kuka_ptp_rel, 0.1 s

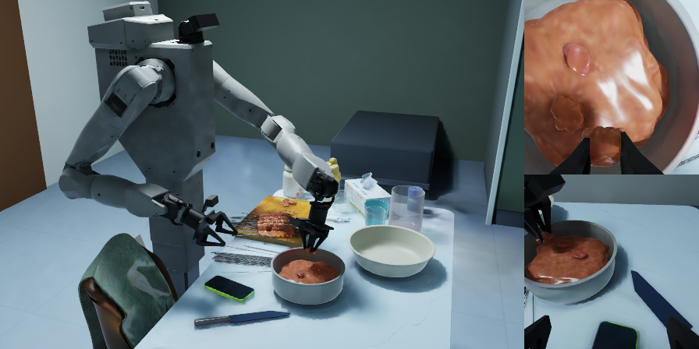R joints 41 -5 -18 129 -10 -20 11, 381 -349 189, 94 -1 -34, -1 -100 2, 89. L joints 57 1 -76 -53 -13 17 73, 603 -204 116, -14 -26 -95, -88 48 -1, 22. Camera 976 -1648 915, -33 88 -34, 94 35 0

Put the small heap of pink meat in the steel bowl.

L: PTP_REL {A1 0.00, A2 -0.35, A3 -0.09, A4 0.78, A5 0.11, A6 -0.10, A7 -0.34}
L: GRIP(35.6)
